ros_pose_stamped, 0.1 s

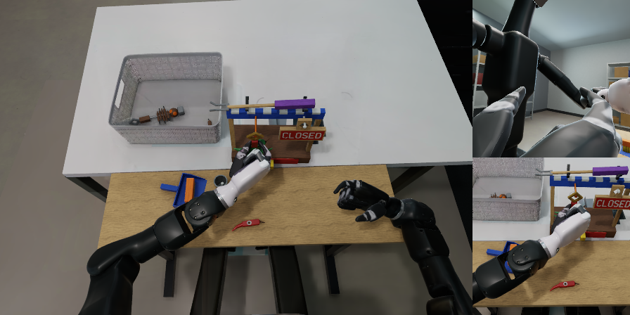R 347 -241 204, -46 73 50, 86 50 6, 64, tips 2 77 170, 3 155 186, -10 96 122, -27 101 119, -48 106 117. L 527 -45 197, 100 -6 8, -6 -100 2, 15, tips -4 107 162, -3 144 171, 7 109 114, 24 112 115, 42 111 114. Camera 146 -12 862, 45 2 -89, -4 -100 -4
right_pose: {position: {x: 0.3470, y: -0.2415, z: 0.2045}, orientation: {x: -0.226, y: -0.446, z: -0.446, w: 0.742}}
right_gripper: {position: 0.0638}
right_thumb: {thumb_x: 0.0023, thumb_y: 0.0770, thumb_z: 0.1699}
right_index: {index_x: 0.0027, index_y: 0.1547, index_z: 0.1858}
right_middle: {middle_x: -0.0104, middle_y: 0.0959, middle_z: 0.1216}
right_ring: {ring_x: -0.0273, ring_y: 0.1012, ring_z: 0.1194}
right_little: {little_x: -0.0479, little_y: 0.1057, little_z: 0.1172}
left_pose: {position: {x: 0.5266, y: -0.0449, z: 0.1968}, orientation: {x: 0.679, y: -0.011, z: 0.733, w: 0.029}}
left_gripper: {position: 0.0151}
left_thumb: {thumb_x: -0.0040, thumb_y: 0.1074, thumb_z: 0.1622}
left_index: {index_x: -0.0029, index_y: 0.1444, index_z: 0.1711}
left_middle: {middle_x: 0.0066, middle_y: 0.1094, middle_z: 0.1141}
left_ring: {ring_x: 0.0243, ring_y: 0.1122, ring_z: 0.1152}
left_little: {little_x: 0.0423, little_y: 0.1108, little_z: 0.1138}

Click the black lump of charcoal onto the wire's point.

right_gripper: {position: 0.0697}
right_thumb: {thumb_x: 0.0023, thumb_y: 0.0778, thumb_z: 0.1698}
right_index: {index_x: 0.0026, index_y: 0.1538, index_z: 0.1859}
right_ring: {ring_x: -0.0272, ring_y: 0.1012, ring_z: 0.1193}
left_pose: {position: {x: 0.5401, y: -0.0473, z: 0.1975}, orientation: {x: 0.678, y: -0.014, z: 0.734, w: 0.033}}
left_gripper: {position: 0.0000}
left_thumb: {thumb_x: -0.0041, thumb_y: 0.1072, thumb_z: 0.1623}
left_index: {index_x: -0.0029, index_y: 0.1442, index_z: 0.1711}
